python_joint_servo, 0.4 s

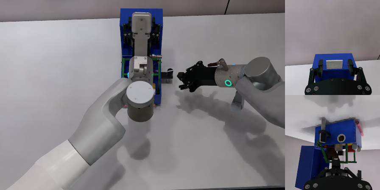R joints 99 35 -127 -60 -92 -7 -40, 619 -177 125, 41 65 -64, -84 54 0, 0. L joints -68 -2 69 -56 -67 14 49, 716 -74 252, 98 -10 -17, -10 -100 0, 54. Camera 114 -25 1039, 45 -4 -89, -9 -100 0
right.servo_j([1.725, 0.616, -2.215, -1.050, -1.607, -0.121, -0.701])
right.gripper.move(0.000)
left.servo_j([-1.179, -0.035, 1.198, -0.971, -1.176, 0.252, 0.854])
left.gripper.move(0.054)

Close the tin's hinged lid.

left.servo_j([-1.181, -0.063, 1.209, -0.886, -1.164, 0.219, 0.807])
left.gripper.move(0.055)
